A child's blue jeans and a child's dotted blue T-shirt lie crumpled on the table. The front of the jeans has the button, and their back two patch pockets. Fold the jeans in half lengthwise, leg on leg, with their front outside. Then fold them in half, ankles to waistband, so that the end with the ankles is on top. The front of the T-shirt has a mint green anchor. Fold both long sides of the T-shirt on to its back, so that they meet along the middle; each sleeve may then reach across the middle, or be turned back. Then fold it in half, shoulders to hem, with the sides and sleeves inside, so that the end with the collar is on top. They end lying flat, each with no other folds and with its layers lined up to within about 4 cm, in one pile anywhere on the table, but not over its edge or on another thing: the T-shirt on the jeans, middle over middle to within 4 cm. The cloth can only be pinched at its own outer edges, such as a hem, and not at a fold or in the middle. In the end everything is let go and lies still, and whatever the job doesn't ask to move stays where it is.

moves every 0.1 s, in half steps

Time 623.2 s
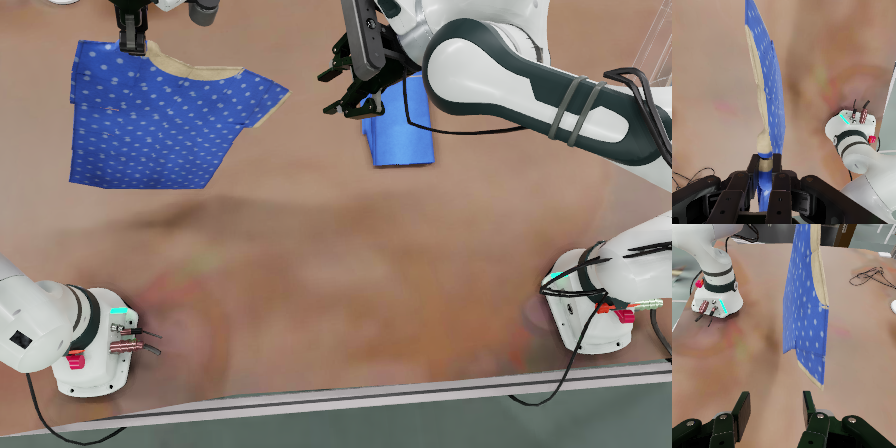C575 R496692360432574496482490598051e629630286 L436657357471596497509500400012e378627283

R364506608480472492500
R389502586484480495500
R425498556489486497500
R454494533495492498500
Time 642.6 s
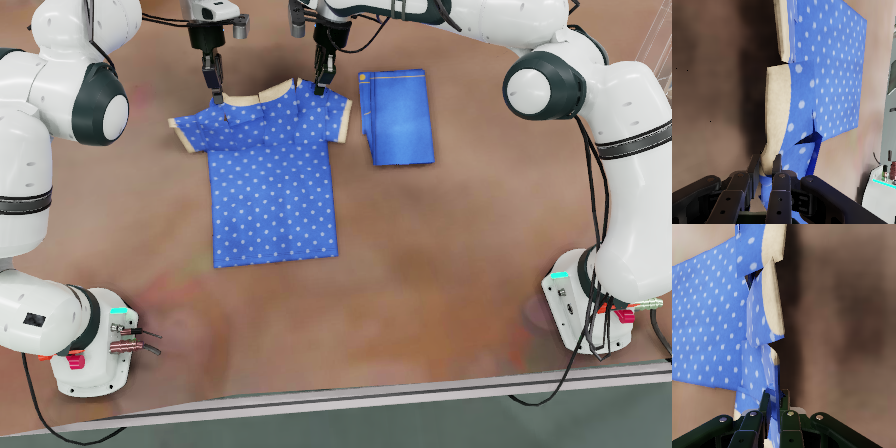C575 R492783411477584450485547587012e592695367 L435783404506570429507429430012e397682352

R493502499
R496498500
R497496499
R499496498
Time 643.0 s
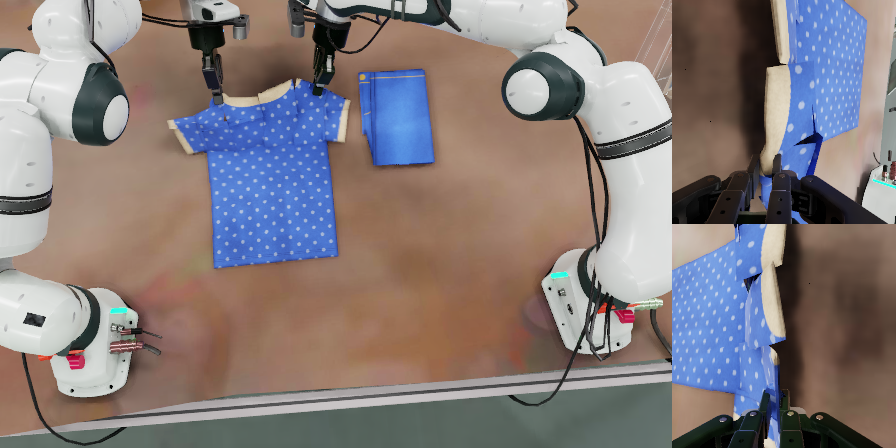C575 R491783411476583450485547587012e592696367 L435784404506570429507429430012e397682352

hold
hold
hold
hold
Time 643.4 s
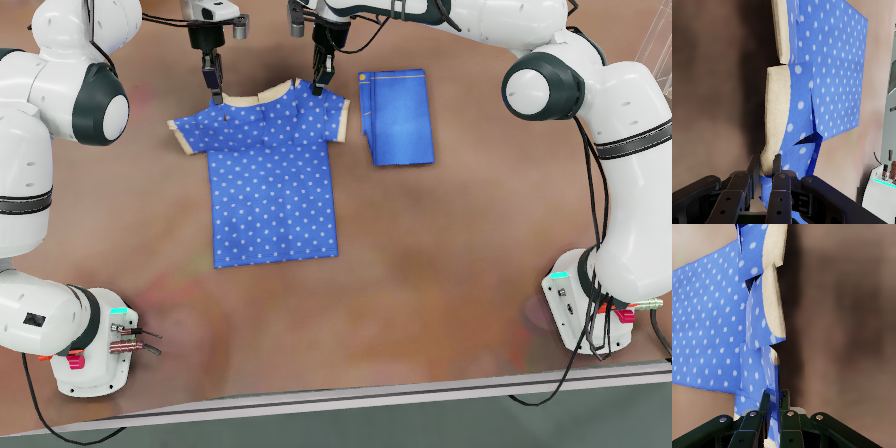C575 R491783411476583450484547587012e592696367 L435784404505570429507429430012e397682352

hold
hold
hold
hold
